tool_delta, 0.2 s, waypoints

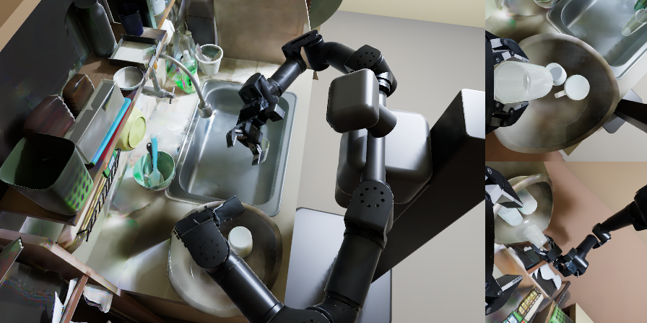R 1 948 585, -20 0 -98, -68 -72 14, 107. L -105 1009 339, 2 99 10, 54 7 -84, 70. Camera 1336, 0 85 52, 100 0 0

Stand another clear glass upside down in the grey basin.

R500500500500500500499 L489505503493494499485
